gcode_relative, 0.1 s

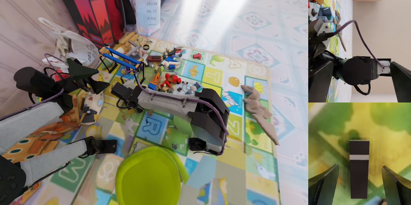R 261 107 33, 46 19 -87, 42 -91 2, 67. L 294 224 249, 50 -86 0, 1 0 100, 86. Camera 62 7 571, 34 -3 -94, -2 -100 2

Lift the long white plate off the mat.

T1 G91 G1 X-0.4 Y-0.7 Z-0.3 A0.0 B0.0 C0.0 S67.6
T2 G91 G1 X0.0 Y0.0 Z0.0 A0.0 B0.0 C0.0 S86.6
